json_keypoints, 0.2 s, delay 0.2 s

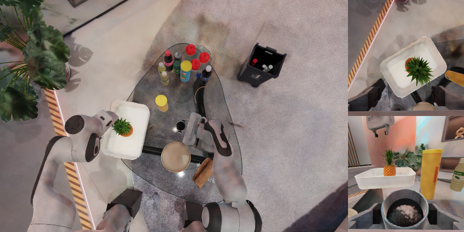R 624 -39 104, 11 94 -31, 99 -12 -1, 61. L 506 336 319, 0 0 -100, 86 -51 0, 78. Camera 499 -32 1234, 16 5 -99, 19 -98 -2
{"right": {"points": [610.2, -152.3, 141.2, 583.4, -34.2, 104.2, 664.1, -44.1, 103.5]}, "left": {"points": [505.4, 336.2, 439.1, 548.0, 311.4, 319.2, 463.6, 361.1, 318.9]}}

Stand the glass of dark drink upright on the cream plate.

{"right": {"points": [563.6, -155.1, 143.2, 521.7, -42.1, 106.2, 599.0, -40.0, 106.0]}}
